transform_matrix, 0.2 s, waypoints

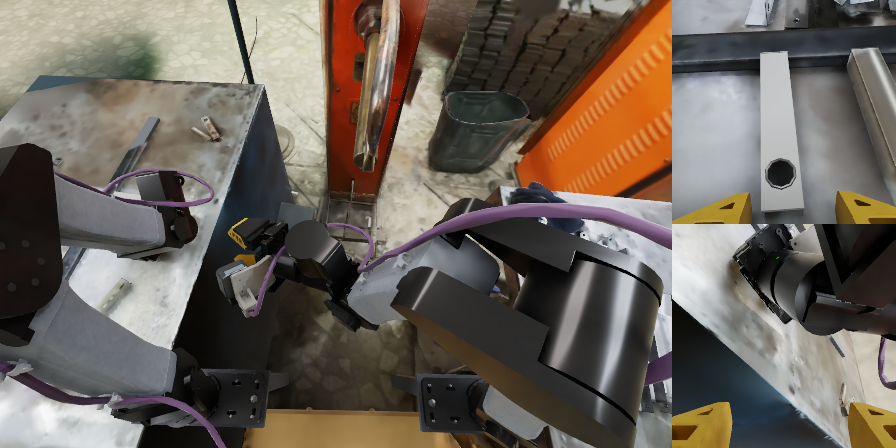R 230 185 90, 32 92 -21, 54 1 84, 48. L 277 441 12, 11 86 -50, 99 -14 -1, 31. Camera 48 7 539, 45 2 -89, 2 -100 -1
right matrix: -0.782 0.537 0.316 0.230 0.381 0.011 0.925 0.185 0.493 0.844 -0.213 0.090; gripper: 0.048
left matrix: 0.080 0.990 0.113 0.277 0.498 -0.138 0.856 0.441 0.864 -0.012 -0.504 0.012; gripper: 0.031

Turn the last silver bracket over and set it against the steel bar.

left matrix: 0.117 0.990 0.084 0.266 0.499 -0.131 0.857 0.432 0.859 -0.059 -0.509 0.054; gripper: 0.046
